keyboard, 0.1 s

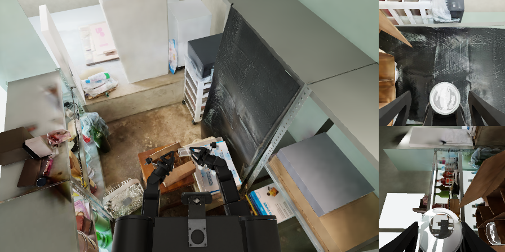R 28 1114 572, -87 0 49, 1 100 2, 49. L -72 1121 546, 51 0 86, 0 -100 0, 66. Camera 1289, 1 84 55, 100 -2 0

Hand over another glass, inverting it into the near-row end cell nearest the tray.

R> x11 L> d2 r1
